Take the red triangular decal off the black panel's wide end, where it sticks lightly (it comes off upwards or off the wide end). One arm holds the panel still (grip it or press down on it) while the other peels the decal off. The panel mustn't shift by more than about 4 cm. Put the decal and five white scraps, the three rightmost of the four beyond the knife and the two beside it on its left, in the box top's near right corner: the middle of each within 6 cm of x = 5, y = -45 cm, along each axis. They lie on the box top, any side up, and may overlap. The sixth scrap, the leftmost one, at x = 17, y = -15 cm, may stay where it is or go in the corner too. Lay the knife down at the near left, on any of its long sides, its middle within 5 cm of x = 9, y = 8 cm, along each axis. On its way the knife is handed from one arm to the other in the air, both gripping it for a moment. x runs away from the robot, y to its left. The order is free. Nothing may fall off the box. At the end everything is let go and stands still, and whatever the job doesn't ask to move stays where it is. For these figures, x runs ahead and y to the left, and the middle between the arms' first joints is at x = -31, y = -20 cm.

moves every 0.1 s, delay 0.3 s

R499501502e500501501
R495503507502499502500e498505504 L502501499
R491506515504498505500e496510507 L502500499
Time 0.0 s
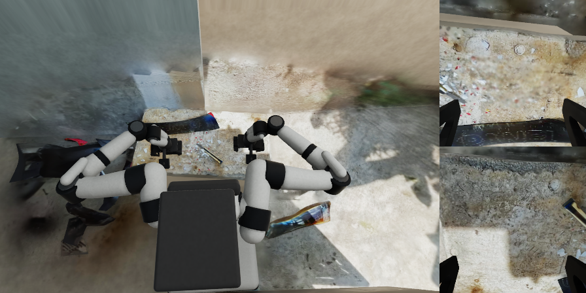C563 R538756376498600500400498500089e601694320 L447758372499600501400499494089e388691312

R485509520504496507500e494514512
R479513523505494508500e490517517 L502501499
R472515526506491509500e487519522 L502501499
R466518523505488508500e482518527
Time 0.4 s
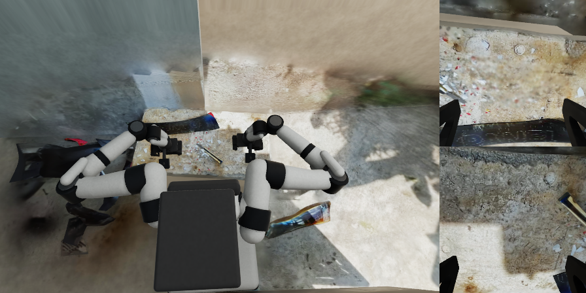C563 R535760381493600502400493498089e599697322 L447758372499600501400499494089e388691312

R460521518504485506500e478516531
R456522513503482504500e474513534
R455524508503480501500e470510536
R458525502502478498500e467505535
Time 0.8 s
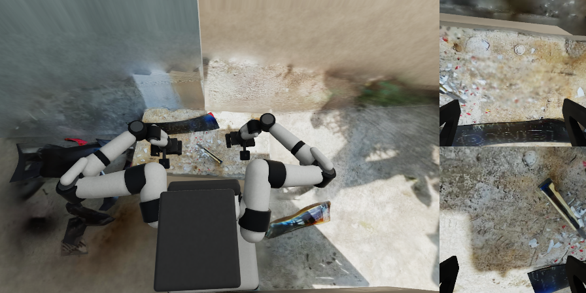C563 R523769388482598505403483482089e592704331 L447758372499600501400499494089e388691312

R462524497501476495500e465501534
R470522497501476493500e464497532
R477519496501477492500e466494528
R485516496502479491500e469492523
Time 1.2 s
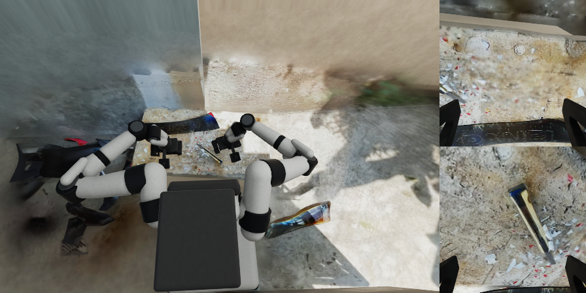C563 R508781388483599501412485454089e580707343 L447758372499600501400499494089e388691312

R492511498502483491500e474492518
R496507500501487492500e479493513
R499503502501492495500e487495508
R499500501501497498500e494497504
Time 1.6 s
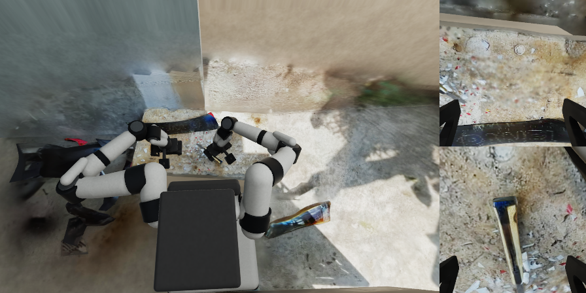C563 R502789385495600498428495431089e568706352 L447758372499600501400499494089e388691312

hold
hold
hold
hold
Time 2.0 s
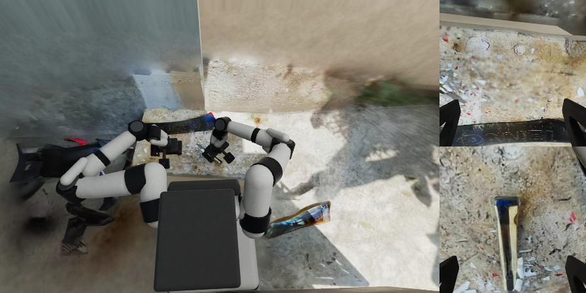C563 R501790385499600499432499426089e564705354 L447758372499600501400499494089e388691312

hold
hold
hold
hold
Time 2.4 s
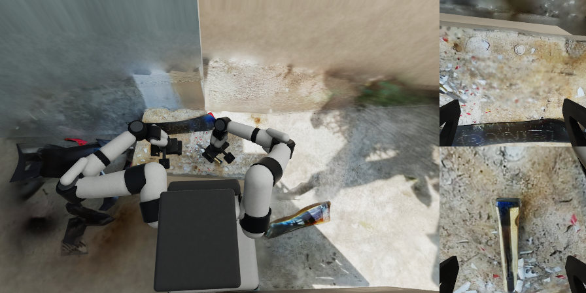C563 R501790385500600500433499426089e564705354 L447758372499600501400499494089e388691312

R500502500500500500494
R500504500500500500494
R500506500
R500506500
R499505499e498497501
R498504499500500500494e497495502
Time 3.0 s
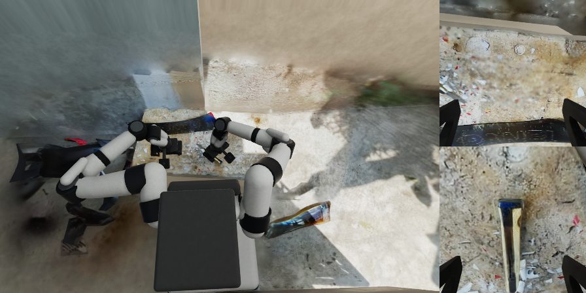C563 R502791386501600500433500426083e564705355 L447758372499600501400499494089e388691312

R500503501500499500494
R499502503
R500504501
R499504499
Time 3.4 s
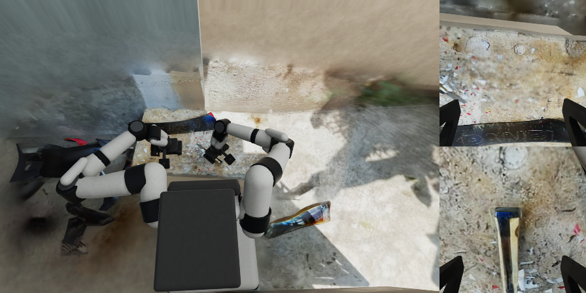C563 R502793385501600499433500426077e563705355 L447758372499600501400499494089e388691312

R498504499500500501493
R499505499500500500493
R499506499e498499501
R499506500e498499501
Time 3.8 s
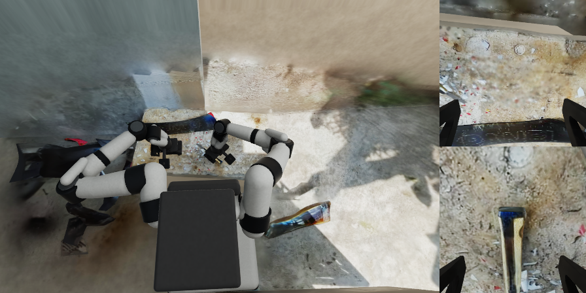C563 R503794385501600499433500426074e563705355 L447758372499600501400499494089e388691312

R500503500
R499501503501500501493
R499503502501500501493
R499505501
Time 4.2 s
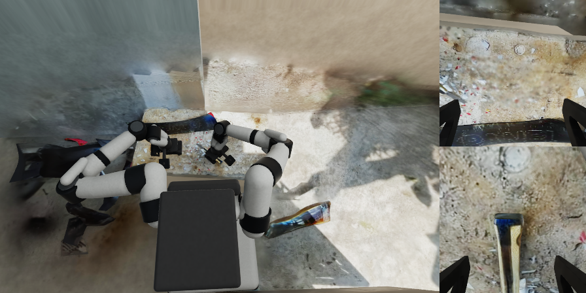C563 R503796385501600499433500426070e563705355 L447758372499600501400499494089e388691312

R500505500
R499504499
R499504499499500501494
R499506499499500501494
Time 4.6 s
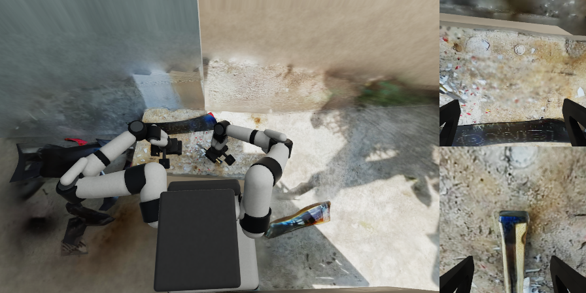C563 R503797385501600500433501426063e563706355 L447758372499600501400499494089e388691312

R499506499
R499506499
R498504500
R498504499
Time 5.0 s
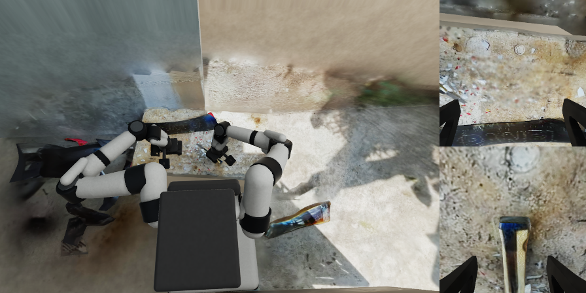C563 R503799385501600499433500426057e562707355 L447758372499600501400499494089e388691312

R498505499
R498505500
R498505500
R498505500
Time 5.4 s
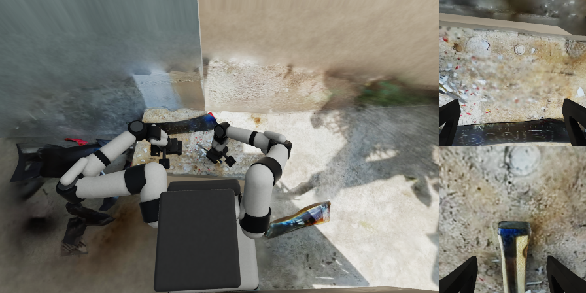C563 R503800385501600499433500426057e562708354 L447758372499600501400499494089e388691312

R497503500
R498504500
R498505500
R498504499
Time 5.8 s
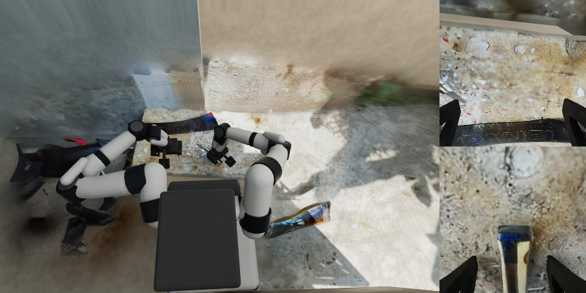C563 R504802385501600499433500426057e562709354 L447758372499600501400499494089e388691312

R500500500
hold
hold
hold
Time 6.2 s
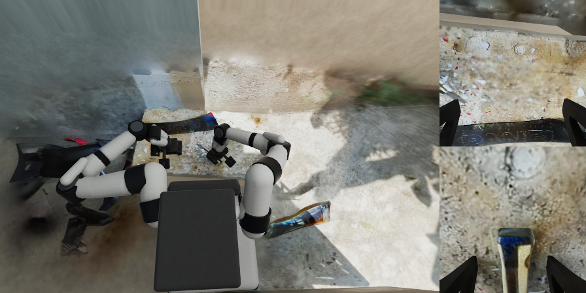C563 R503802385501600499433500426057e562709354 L447758372499600501400499494089e388691312

R498500500500500500493 L504499502497497493500
R497499499500500500493 L509498504495495486500
R497499498500500500460 L511498506494494482500
R499500499500500500460 L512498505493494482500
R498495500500500500464 L512499504493494482493
R499490500500500500477 L513498505493494482493
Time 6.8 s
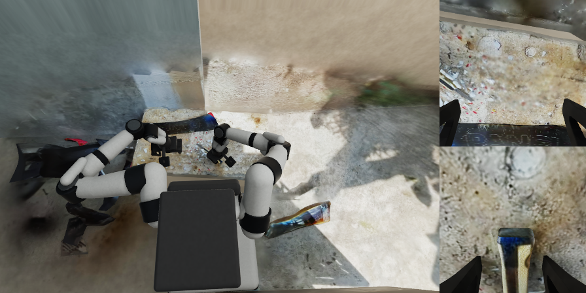C563 R504802385501600499433500426036e562709354 L450757373515599497402514488089e388692312

R498486499500500500477 L509498503495495486494
R500483500501500500477 L507499502496496490500e501501501
R501483500 L506498501497497492500
R501483501 L505499502497498492500
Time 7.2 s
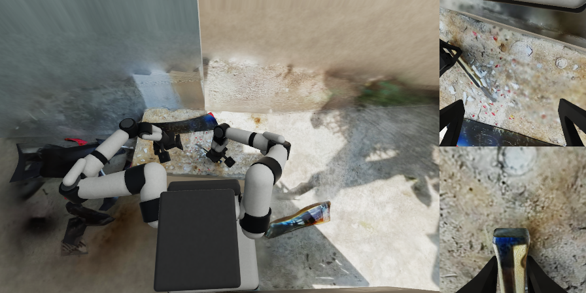C563 R502800385500600499433500426024e562708354 L454757376538592491409535478081e389695312

R501486501 L506497502498499493500
R500486499497502502490 L506498503497497491500
R498485498494505505490 L509497503496496488500
R498484498493506507490 L508498503495496488500
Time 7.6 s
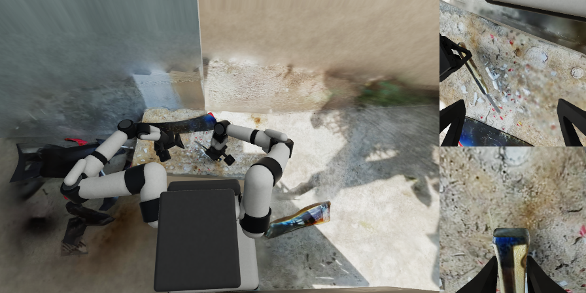C563 R502794385500600500432500426024e564704355 L456757376547588490414543474080e389696313

R496483500492508508490 L509497503495496487495
R496484498491509509490e505491499 L510497504495495485495
R497488498493507507490 L508499502496496488500
R498488501493508507490 L508498503496496488500
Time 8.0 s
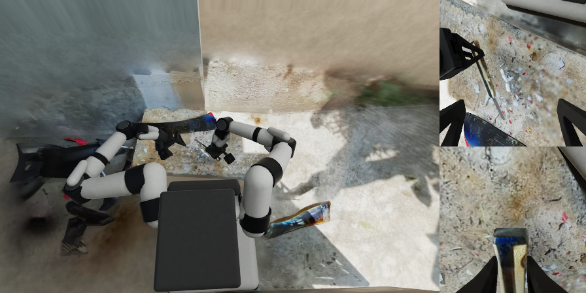C563 R500789384491599491427487432024e565702354 L459756378561578488423555466077e389700314

R495487498491509509490 L509496504495495485500
R495488500493507507490 L507498504496496488500
R496489499493507507490 L507498503496496488495
R494486498491509510490 L510496504495495485495
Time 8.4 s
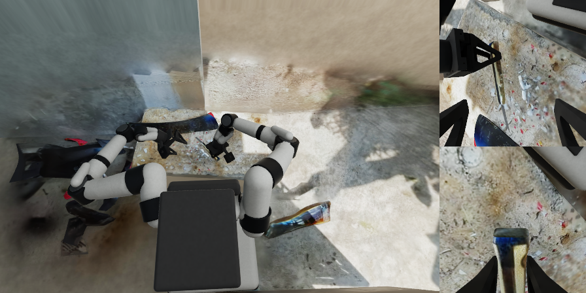C563 R498784383479596481423472443024e567700354 L463755379575565489437565458075e390705314

R496488499492508508490 L507499503495496489500
R497490498492508507490 L508498503495496489500
R493487497491509509490 L509496503495495485500
R495489499493507508490 L508499502496496488500
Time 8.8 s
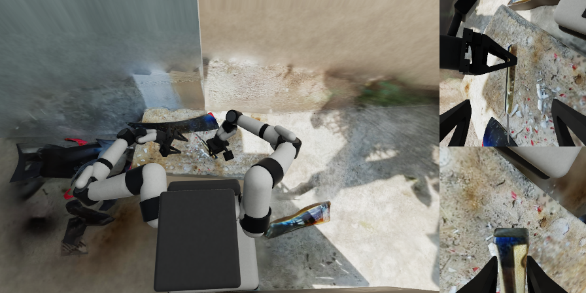C563 R497780382467591475421459454024e569699353 L465755381585552491451572451070e392710314

R496489500493508508490 L508501501495496488495
R494486498491510510490 L509497503495495485495
R495489500493508508490 L507498502495496488500
R497489501493508507490 L508499501495496488500
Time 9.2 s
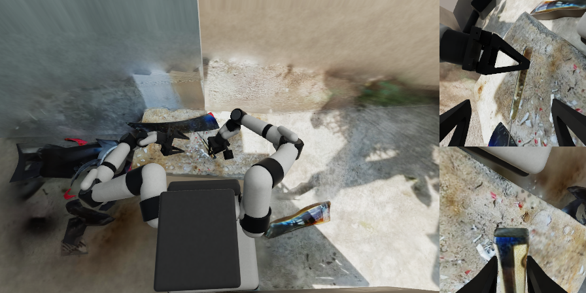C563 R495775381456584468422447467024e570699352 L468753383593537494466576445067e394716314

R494486499491509509490 L509497504495495486500
R495489500492508508490 L507499503496496488500
R496490499492508508490 L507499502495496488495
R494487498491510509490 L508496504495495485495
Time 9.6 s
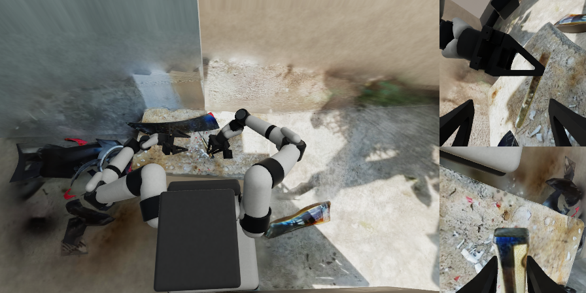C563 R492770380443574465426435482023e572699351 L472752385598519499484577439065e396721314

R496489499493508507490 L507498502496496488500
R496489498492507508490 L504500499498499494500
R492486496490508510490
R495490497492507508490
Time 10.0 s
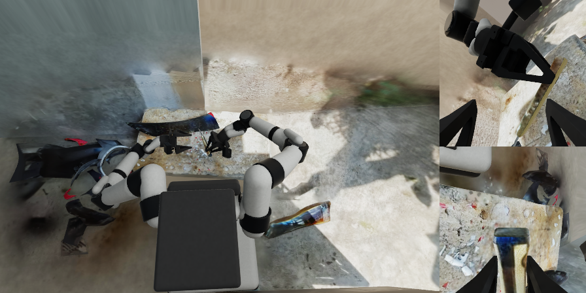C563 R491766381431563465433426499023e575700349 L475752386600503504500575434060e399727313

R496491497493507507490
R493486497491509510490
R494488497492507508490
R496490497492507507490
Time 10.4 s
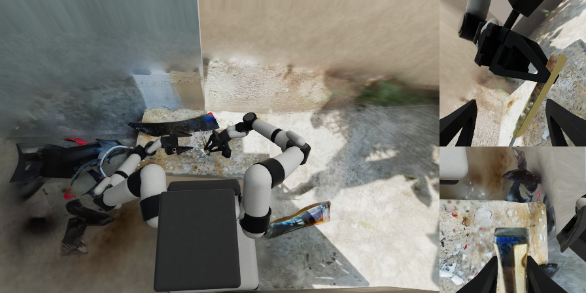C563 R489762380422553466440421512023e576700348 L475752386600502504501575434060e400729313

R494486498491509509490
R495488497493507508490
R496490497493507508490
R495488498491508509490
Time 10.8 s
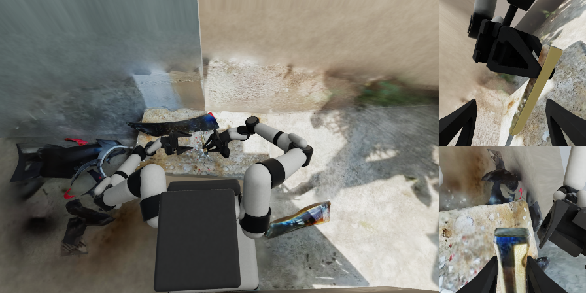C563 R487757379413540470452417528023e579700345 L475752386600501504502575434060e400729313

R495489498492507508490
R496490498493507507490
R496489498493507507490
R497490498493506507490
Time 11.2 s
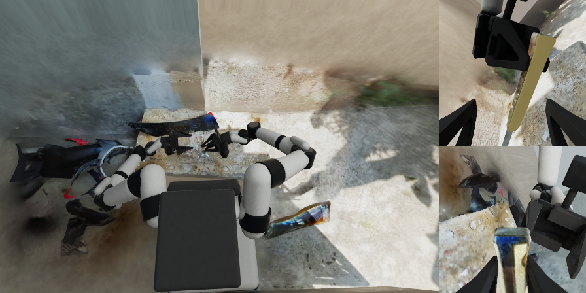C563 R485753378408529475463416540023e581701343 L475752386600501504502575434060e400729313

R497492499494505506490
R497492499495505506490
R497492498495505505490
R497493499495504505490
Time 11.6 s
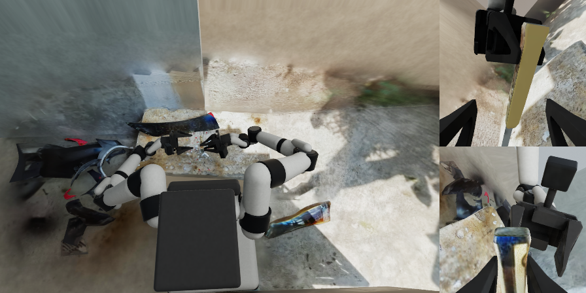C563 R484750378404519481474417550023e582701341 L475752386600501504502575434060e400729313

R497493499495504505490
R497494500495504504490
R498494499496503504490
R499495500497502503490
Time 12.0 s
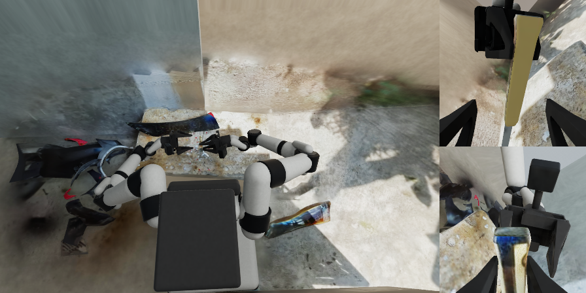C563 R483747378402513486481419556023e583702340 L475752386600501504502575434060e400729313

R498495499497503503490
R498495499496503504490
R498494499496503504490
R498494499496503504490
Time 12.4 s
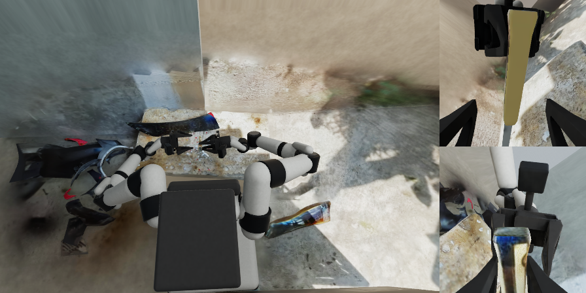C563 R482746378401509488486421559023e584702339 L475752386600501504502575434060e400729313

R498493499496504504490
R498494499496504504490
R499495499496503504490
R499496500496503504490
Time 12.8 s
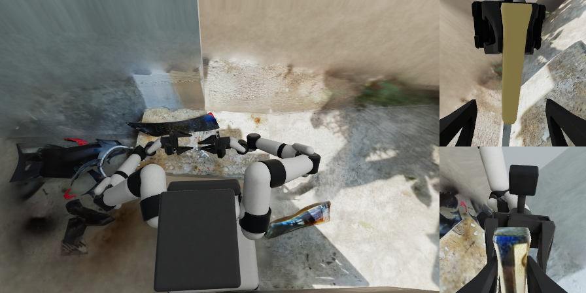C563 R481744377400503493493423564023e585702339 L475752386600501504502575434060e400729313

R499497500497502502490
R499498499
Re502504497
Re502504497
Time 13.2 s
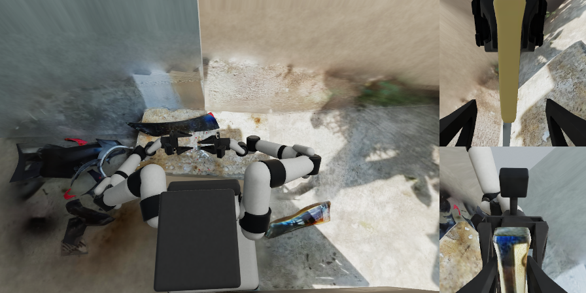C563 R481743377400500495497425566023e585703338 L475752386600501504502575434060e400729313

hold
R500499501
R500499501
L504501500500500500495
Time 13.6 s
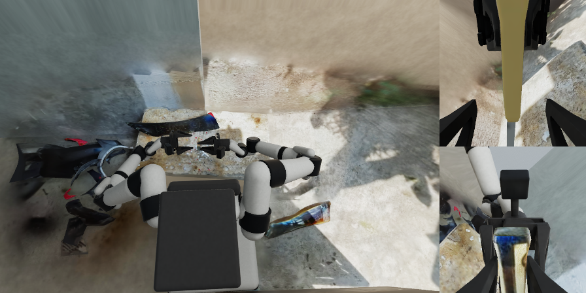C563 R481743376400500496497426567023e586704337 L475752386600501504502575434060e400729313

L508501501500500500495
L510501501
L509503500
L508502500
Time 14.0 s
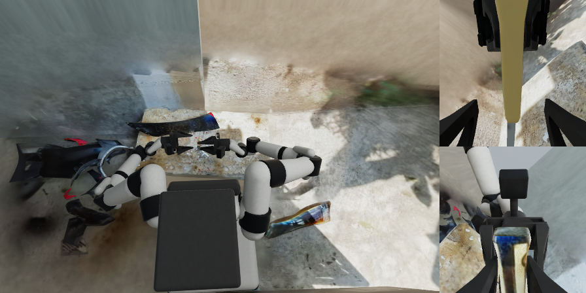C563 R481743377400500496497426567023e586704337 L476752386600500504502575434055e400729313

L508502500
L507502500
L507502500499500501495
L507502500499500501495
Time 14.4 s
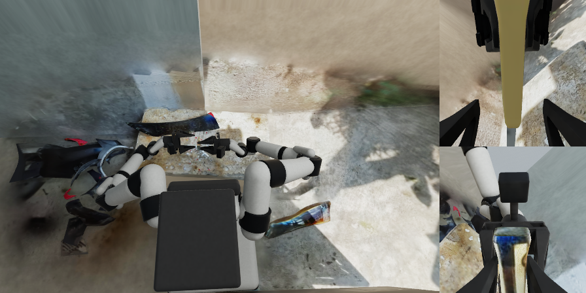C563 R481743377400500496497426567023e586704337 L478752387600501504502575434055e401730314

L506502499
L506501499
L506502500
L507502500
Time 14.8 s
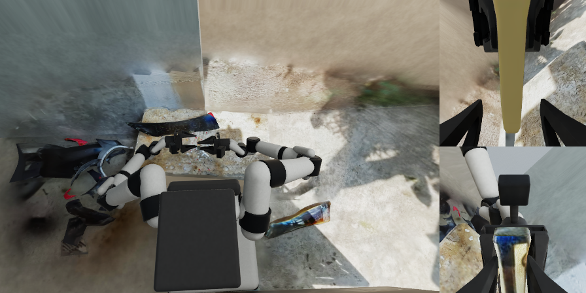C563 R481743377400500496497426567023e586704337 L480752387600501504502575434050e402731314

L507502500
L507502499
L506502499
L506503499
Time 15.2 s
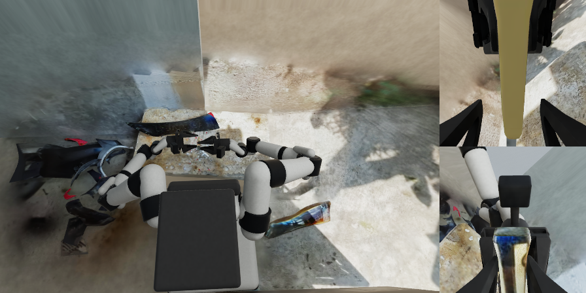C563 R481743377400500496497426567023e586704337 L482752387600501504501575434050e402732314

L506503500
L505502499
L503502499
L502502499500500500460
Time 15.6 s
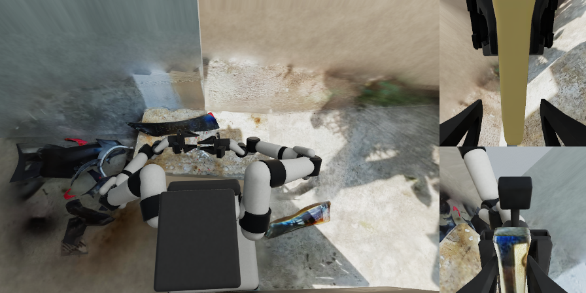C563 R481743377400500496497426567023e586704337 L483752388600501504501575434050e403732314

L501503499500499500460
L502503499500500501465
L501502500500500501481
L500501500500500501481
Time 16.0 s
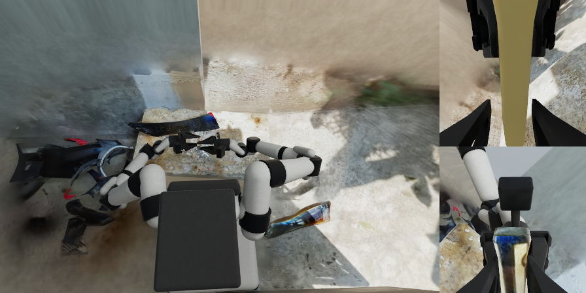C563 R481742377400500496497426567023e586704337 L484752387600501504502575434020e403733315

L500501500500499500481
hold
hold
hold
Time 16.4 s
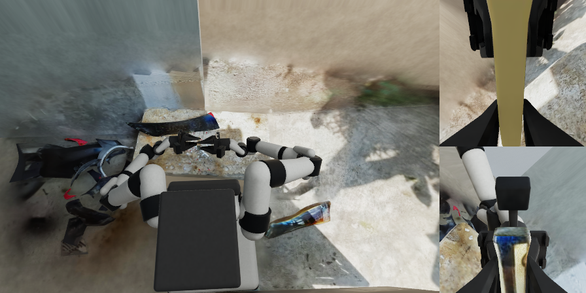C563 R481743377400500496497426567023e586704337 L484753387600501504502575434020e403733314

hold
R500500500501500500521
R500500500501500500521
R500500500500500501519
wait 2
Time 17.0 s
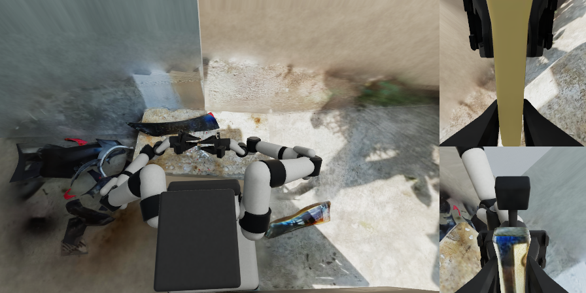C563 R481742377400500496498426567040e586704337 L485753387600501504502575434020e403733314

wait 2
R508494500
R515489500
R532479502
R543468502
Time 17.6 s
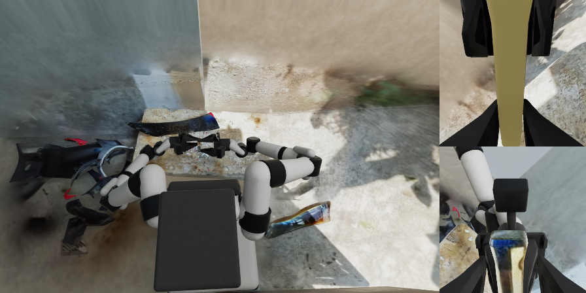C563 R481742376400499495498426567043e587702336 L485753387600501504502575434020e403733314

R530480503
R511494503
hold
hold
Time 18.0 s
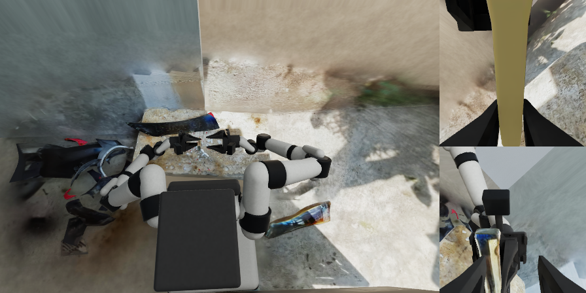C563 R494733378400500496498425566043e590695333 L485753387600501504502575434020e403733314

hold
L500503500501501502490e500499501
L499511497503503508490e500499501
L496523493507507516490e500499501
L490535493511509524490e500500501
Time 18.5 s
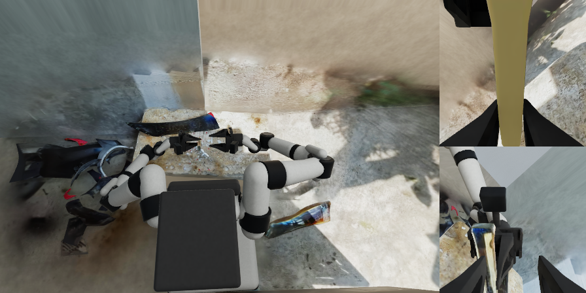C563 R494733378400500496498425566043e591693332 L485753387600501504502575434020e403733314

L483544494513510530490e499500501
L473550497513510534490e499500501
L460554502512510538490e499500501
L448553508512509541490e500500501
